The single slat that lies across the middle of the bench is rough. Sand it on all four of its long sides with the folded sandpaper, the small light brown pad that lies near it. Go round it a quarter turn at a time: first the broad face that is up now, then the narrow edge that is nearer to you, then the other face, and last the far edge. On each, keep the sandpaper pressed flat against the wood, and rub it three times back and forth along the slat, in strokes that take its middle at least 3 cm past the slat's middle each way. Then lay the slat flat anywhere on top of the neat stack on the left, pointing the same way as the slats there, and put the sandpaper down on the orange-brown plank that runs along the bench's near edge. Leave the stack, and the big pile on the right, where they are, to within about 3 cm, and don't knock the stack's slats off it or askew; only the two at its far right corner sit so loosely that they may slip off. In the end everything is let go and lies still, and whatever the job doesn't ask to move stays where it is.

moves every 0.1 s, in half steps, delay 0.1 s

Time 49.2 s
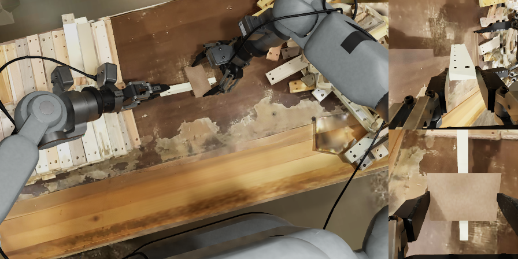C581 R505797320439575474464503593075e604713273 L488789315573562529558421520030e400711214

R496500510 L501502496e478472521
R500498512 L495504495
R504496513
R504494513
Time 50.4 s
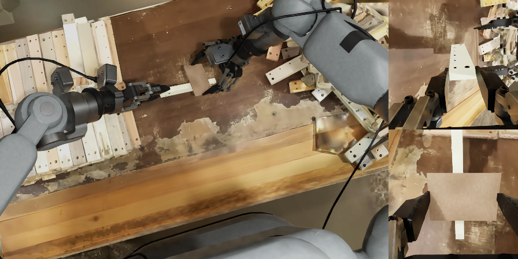C581 R505797321439575475465502593075e603713273 L488789314573562529558421521030e397707216

hold
R476490484501498506490
R452480470502494510490
R460484471501494508490
R465486478
R465486480
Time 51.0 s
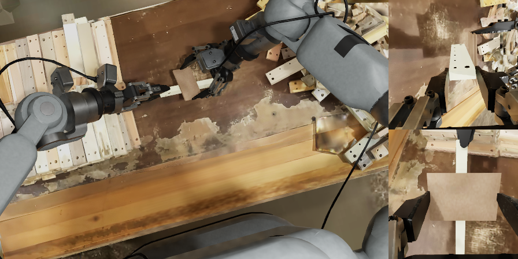C581 R498794318436573475462499593075e602715272 L488789314573562529558421521030e397707216

R469488481
R482496487
R518522503
R541540512
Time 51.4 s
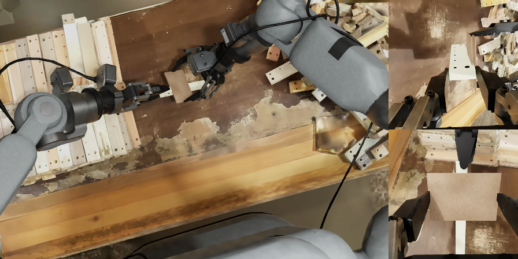C581 R494793316435572475462498592075e601715272 L488790314573562529558421521030e397707216

R552548516
R556550517 L504496503
R556550519 L504496503
R554548519 L502498500
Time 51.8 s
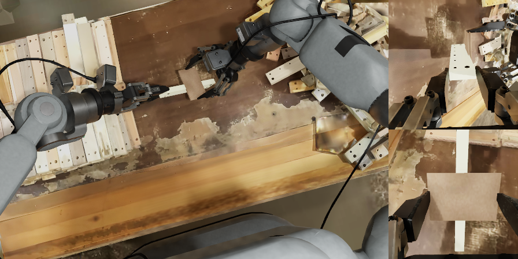C581 R503801320435572475462498592075e601715272 L488790314573562529558422521030e397707216

R531530509 L502498500
R512514500
R470478483
R440450470
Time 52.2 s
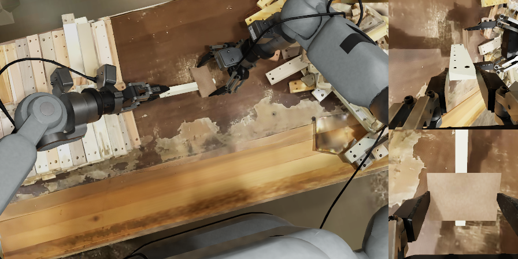C581 R508805322436573475463499593075e601715273 L488790314573562529558421521030e397707216

R417430461
R417430459
R450458472
R478486484
